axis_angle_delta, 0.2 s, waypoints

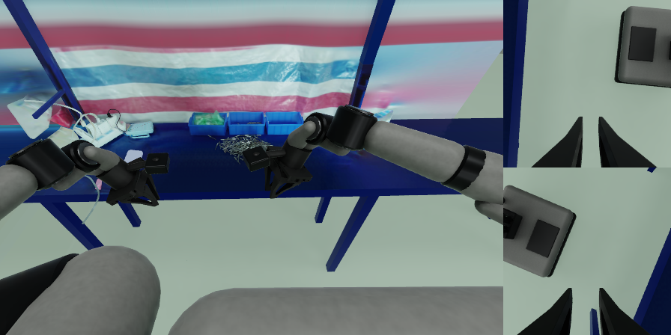R 427 14 178, -17 38 -91, 92 39 -1, 22. L 419 291 155, 5 -42 -90, -100 -10 -1, 13. Base. Camera 63 62 626, 70 0 -71, -1 -100 0

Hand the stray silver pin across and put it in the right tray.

right position: 0.0 0.0 0.0; rotation: 0.70 -0.12 -0.71 0.1; gripper: 2.1
left gripper: 1.4
base: 1.0 0.0 -0.2
